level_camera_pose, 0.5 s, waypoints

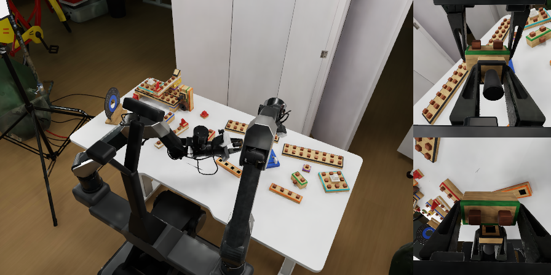R 180 892 902, -21 89 39, 19 43 -88, 63. L 128 890 885, 96 10 26, 19 44 -88, 31. Camera 1042, 0 69 72, 100 0 0
R545723475479589539519543412063 L532723471596510526519544412031

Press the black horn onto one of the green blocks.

R545723475479589540519543412022 L534723473596511528520544413000
